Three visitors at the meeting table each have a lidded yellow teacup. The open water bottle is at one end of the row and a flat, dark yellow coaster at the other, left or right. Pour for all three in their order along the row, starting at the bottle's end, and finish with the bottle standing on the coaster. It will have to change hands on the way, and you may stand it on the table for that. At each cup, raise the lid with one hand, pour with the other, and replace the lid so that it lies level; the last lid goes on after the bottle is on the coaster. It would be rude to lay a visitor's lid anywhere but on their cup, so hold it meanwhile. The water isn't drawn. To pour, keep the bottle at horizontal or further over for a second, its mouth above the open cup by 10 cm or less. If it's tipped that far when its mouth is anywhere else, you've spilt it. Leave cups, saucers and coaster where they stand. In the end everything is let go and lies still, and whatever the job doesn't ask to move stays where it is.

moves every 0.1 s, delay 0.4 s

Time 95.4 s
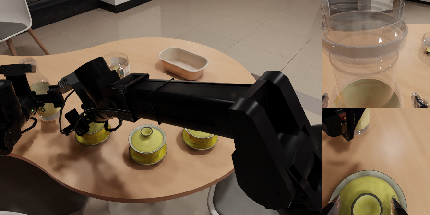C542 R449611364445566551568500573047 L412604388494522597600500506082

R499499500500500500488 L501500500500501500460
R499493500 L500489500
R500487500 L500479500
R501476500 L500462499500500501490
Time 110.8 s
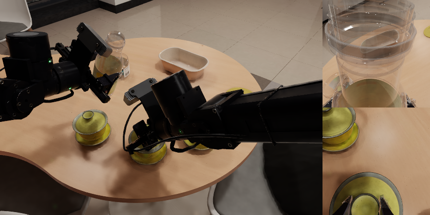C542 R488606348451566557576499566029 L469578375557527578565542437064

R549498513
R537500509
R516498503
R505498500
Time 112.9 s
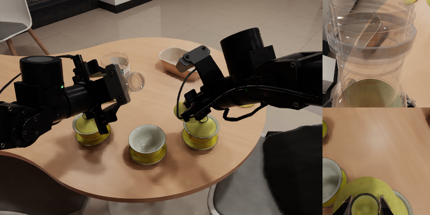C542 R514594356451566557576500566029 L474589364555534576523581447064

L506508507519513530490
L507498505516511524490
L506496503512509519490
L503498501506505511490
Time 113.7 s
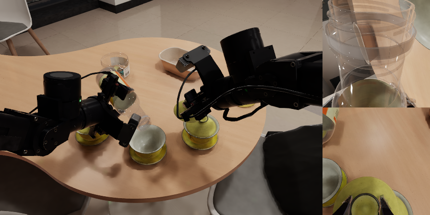C542 R514594356451566557576500566029 L477599367553539575454588487064

hold
hold
hold
L497501499497497493490
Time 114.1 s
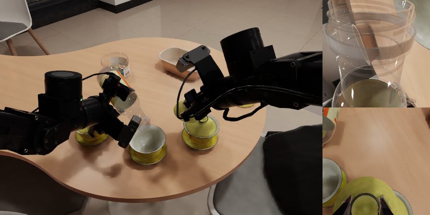C542 R514594356451566557576500566029 L477599366553540575452587488064

L494503498493494486490
L493498496488490477490
L493491495485488471490
L495479493483487468490
L498471492483488467490
L498468496482488467490
L496471500481489467490
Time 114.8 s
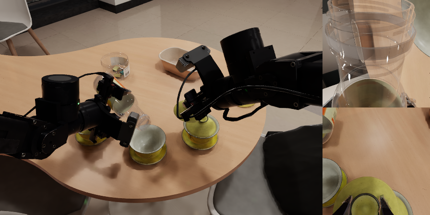C542 R514594356451566557576500566029 L475600366553539576469592475064

R486502496 L493473510481489467490
R473505492 L491475518481489467490
R455510487 L489480522481490467490
R448515486 L489486522481491468490
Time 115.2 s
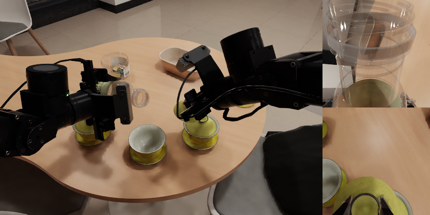C542 R514594356451566557576500566029 L474590364554534577510588454064

R452520487 L493493515483493473490
R462523490499503500490 L496494508487495478490
R479525496499504500490 L500497502492498487490
R489525499500504500490 L500499500496500494490
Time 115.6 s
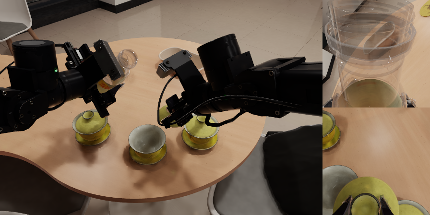C542 R501595352450565556574499567029 L471580371555529578548565442064

R497522501
R500521501
R501513501
R502508501
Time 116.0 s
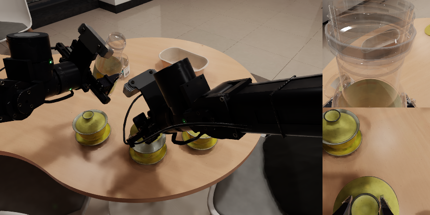C542 R487603348449566556574500567029 L469578374556527578565544438064

R502505500
R503505500
R503505499
R503505499
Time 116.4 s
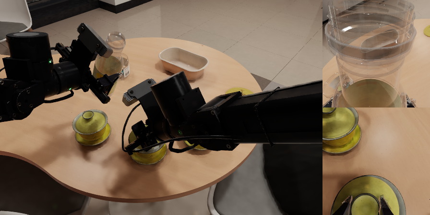C542 R487608349449565557574500567029 L469578374557527578565543437064

R502504500
R501503500
R500502499
hold
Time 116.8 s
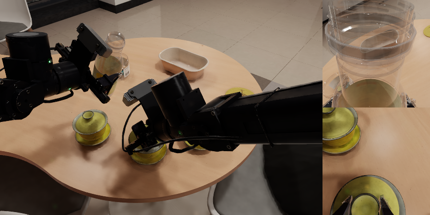C542 R487608349450565557575500566029 L469578374557527578565543437064

hold
hold
hold
R502502499
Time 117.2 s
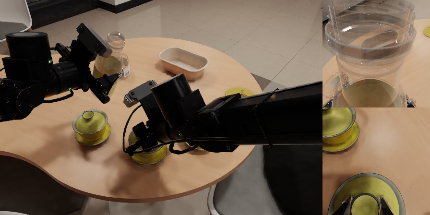C542 R487609349451566557575500566029 L469578374557527578565543437064

R503503498
R502503500
R500502502
R500501501
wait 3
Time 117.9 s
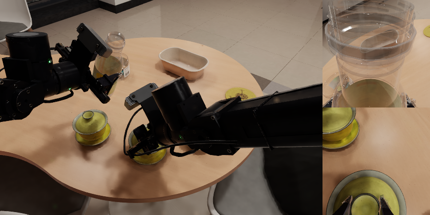C542 R488610348451566557576500566029 L469578374557527578565543437064

R501501500500499500524
R501501500500499500524
R501500500500500500518
R499500500
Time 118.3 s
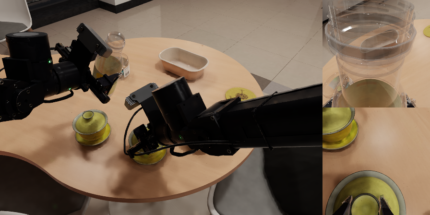C542 R488610348451566557576500565029 L469578374557527578565543437064

hold
hold
hold
hold
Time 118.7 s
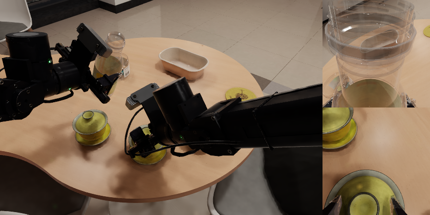C542 R488611349451566558576500565051 L469578374557527578565543437064

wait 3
R503491496 L506499496497504496490
R507483493 L512498491493508492490
R511469492502496503500 L519497485488513487490
R514462494504493506500 L522498481484516485490
R514462501507487510512 L524498479483517484490
R512465507510484513512 L524498478482517484490
R508469511511482515516 L519499482485514486490
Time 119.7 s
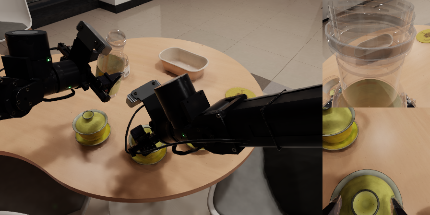C542 R489606347450565558575500566051 L471577373563526573564536432064

R505468512512481516510 L515499485488512489490
R503470513513481516515 L509500491493507494490
R502474513512481515510 L504500496496503497490
R501479510510485512512
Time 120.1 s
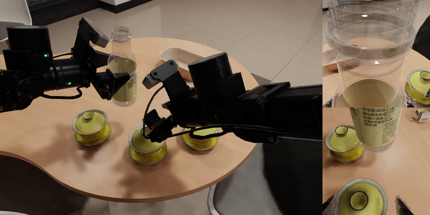C542 R494594349434552554565504576064 L479575366581524554553510416064

R501481507508488510508
R500489503505493505505
R500495501502497502500
R500498499
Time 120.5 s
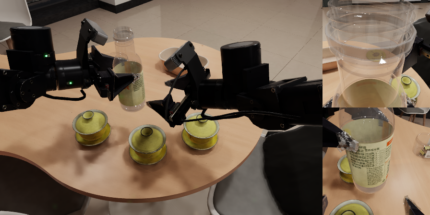C542 R496584354415530544547503588082 L482575364586522545547499412064

hold
hold
R489501504
R479503508
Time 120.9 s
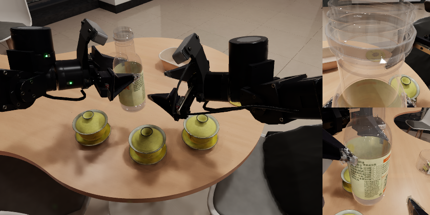C542 R496581356410523538540501592087 L482575364587521545547499412064

R470506512
R468507515
R471506514
R476505512
R482503510
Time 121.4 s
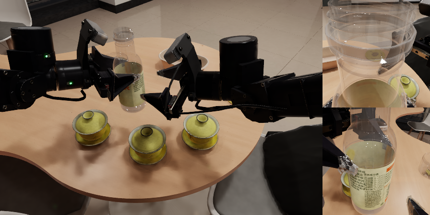C542 R491582357410522537538500593087 L482575363587522545546498411064

R485503509
R492502506
R498502503
R501500502499501500460
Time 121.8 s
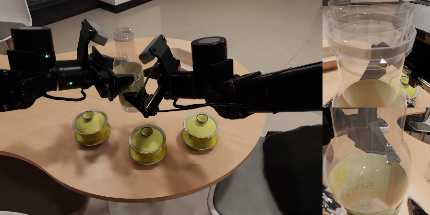C542 R480584362410522537538500593087 L482575363587522545546498411064

R501500502499501500460
R501500502499501500460
R500500500499500500460
R500500500499500500460
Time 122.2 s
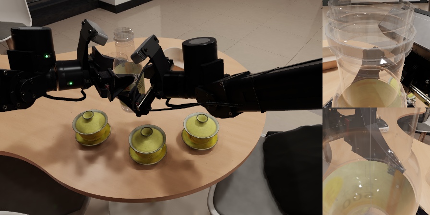C542 R477585363410522537538500593081 L482575363587522545546498411064

R500500500500500500460
hold
hold
hold
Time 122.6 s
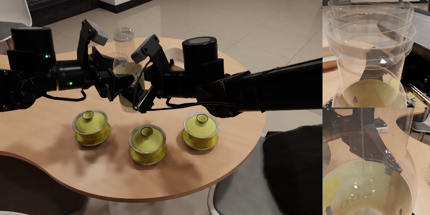C542 R477585363410522538539500592064 L483575363587522545546498411064

hold
L500499500501500500524
L500500500501500500524
L500500500500500500521
L499502499499500501505
R500498501 L499502499
R500498501
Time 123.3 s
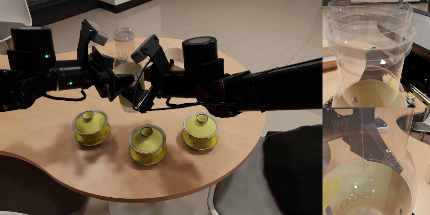C542 R477585363410523537539501592064 L483575363587521545546498411074

R500498500
R514498508
R528498515
R548500522501504499490
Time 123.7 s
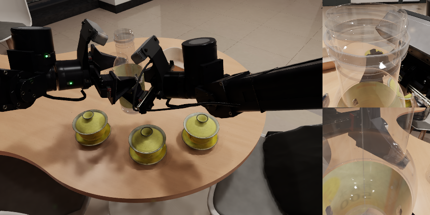C542 R477585363410523537539501592064 L483575363587522545546498411087

R558501523502508497490
R563500516504513494490
R565499512506516491490
R564500510507520490490 L511507494497496504500
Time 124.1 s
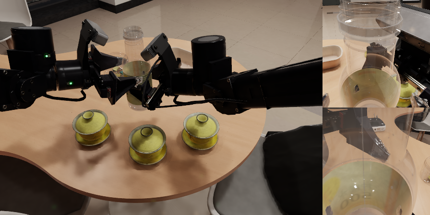C542 R484585367411523539540501592064 L483575363587522544546498411087

R565502510508523489490 L521514488494493508500
R563503509508524488490 L535524479490489513488
R561500509509524488490 L539531475487486516488
R560499508509524489490 L542535474485485517482
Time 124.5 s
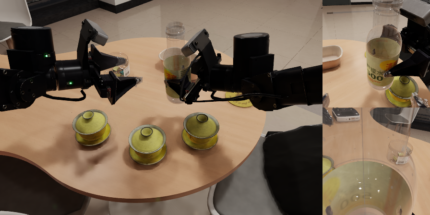C542 R508586373421527555555493583064 L483575363586523545547498412087

R561500507509524489490 L542537476485484517488
R560499507509524489490 L541539485487484516483
R559498506509523489490 L540543490487485515488
R548497505508519491490 L529538500491489510490
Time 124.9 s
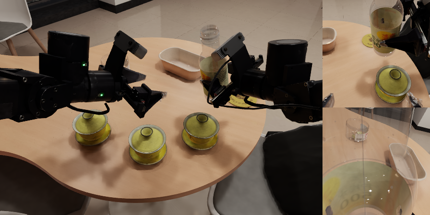C542 R531588375445532577575478562064 L497582354575541551557498418074

R537497504506515492490 L520530507494493506500
R520495503504508495490 L508517508497496502500
R509495502503504498490 L502509504
R503496501 L500504501
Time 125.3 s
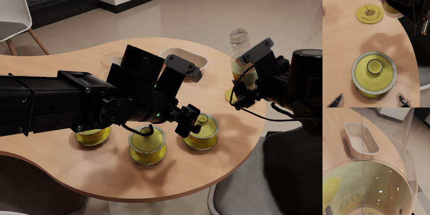C542 R553590377473530592585462537064 L513595348557562554569500428055

R502497500 L500503501
R502498500 L500503501
R502498500 L500503501
R501497500 L500503501
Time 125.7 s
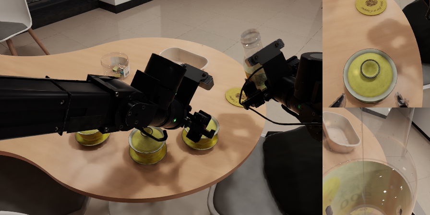C542 R559589378484528595586457527064 L517600350552566555572500431052

R501498500
hold
hold
hold
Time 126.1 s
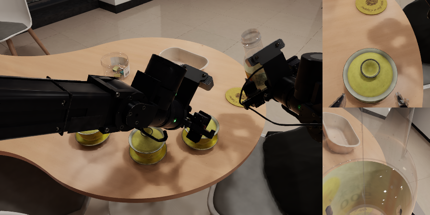C542 R560589378484527595586456527064 L517600350552566555573500431052

L505506504
L509512509
L512517512
L513517513
L512514512
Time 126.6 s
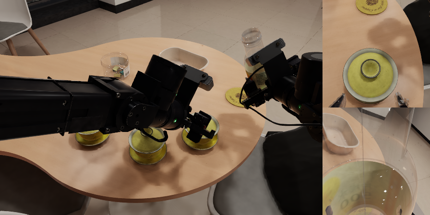C542 R560589378484526595586456527064 L517601350552566555573500431052

L511511510
L509508507
L507506506
L504503503
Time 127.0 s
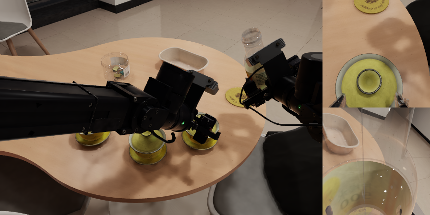C542 R560589378484526595586456527064 L521607355551566555573500432052

L502501501
hold
hold
hold
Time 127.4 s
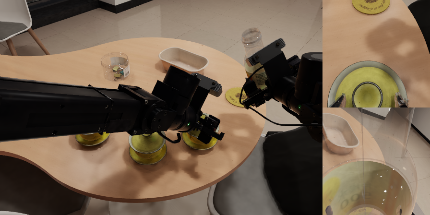C542 R560589378484526595586456527064 L524611358551566555573500432052

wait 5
L501500499500501500464
L501500499500501500464
L501500499500501500476
L500501499500500500488
L500500499500500500488
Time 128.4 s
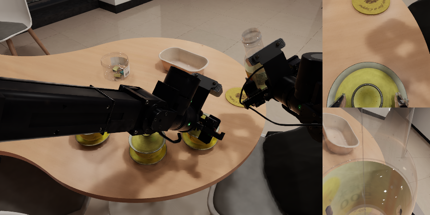C542 R560589378484526595586456527064 L524611358551566555573500432046

L500500499500500500488
L500494499
L500488499
L499477499
L498466499
L482458496
L466457491
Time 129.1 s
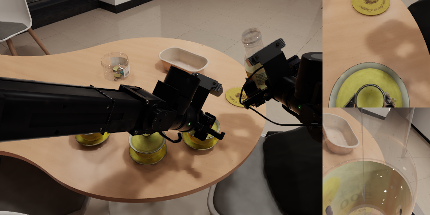C542 R560589378484526595586456527064 L524611358552566555573500432028

L449471487
L439485487
L449496488
L462494492
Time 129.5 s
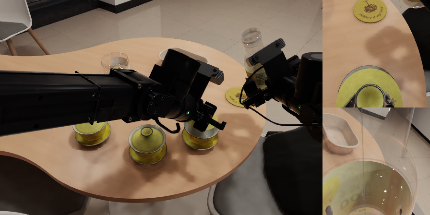C542 R560589378484526595586456527064 L522600356552566554572499431028

L482494495
L493495499
L500496501
L499496501
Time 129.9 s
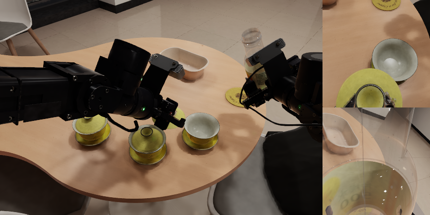C542 R560589378484526595586456527064 L501595351551567554574499432028

L499496501
L499497501
L499498501
hold
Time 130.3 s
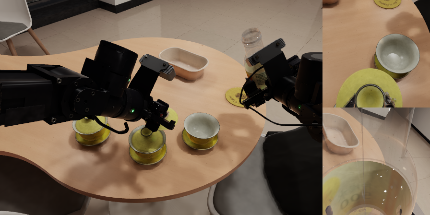C542 R560589378484526595586456527064 L498595350552566554573499432028

hold
hold
hold
R497501498500497492490
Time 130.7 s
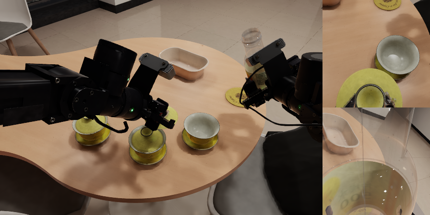C542 R560589378484526595586456527064 L498594350552566555573499432028

R494502495501495483490
R487506487502492473490
R482510481502491467490
R484514480502490464490
R489515482502489463490
R497519491502489463490
R501521498502489464490
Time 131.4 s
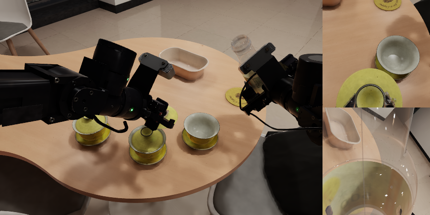C542 R557589375484528595572437530064 L498594350552566555573499432028

R502521505503488464490
R502520510503488464490
R499510513503487465490
R494500513503487465490
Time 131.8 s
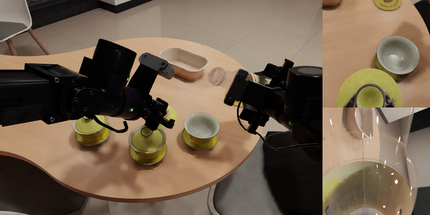C542 R553594369484532593533413536064 L498594350552566555573499432028

R492495510502489471490
R492497506500491477490
R495501503499495487490
R498504500498498494490
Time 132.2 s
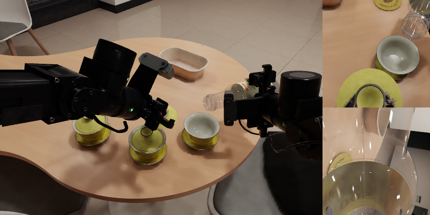C542 R554599373485536592487407534064 L498594350552566555573499432028

R499504500
R500504500
R499503500
R499503500
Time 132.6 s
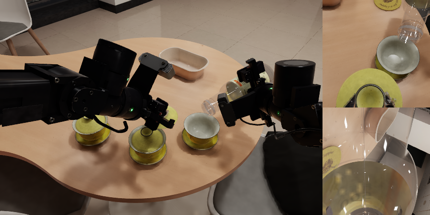C542 R551596375485538591462412530064 L498594350552566555573499432028

R499503500
R500502500
hold
hold
